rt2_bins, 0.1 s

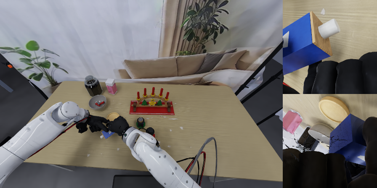R 378 133 111, 18 43 -89, -73 -55 -41, 44, tips 2 -119 208, 14 -168 199, -4 -128 129, 4 -129 100, 23 -132 101. L 354 192 97, -52 -80 -29, 47 1 -88, 49, tips -28 128 200, -13 186 194, -21 138 96, -6 135 87, 11 128 81. Camera 90 -17 708, 67 1 -74, 1 -100 -1

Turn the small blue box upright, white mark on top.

0 128 128 128 128 128 128 181 128 128 128 128 128 128 128 128 128 128 128 128 128 128 128 132 134 130 128 128 128 111 128 128 128 128 128 128 128 128 128 128 128 128 128 128 128
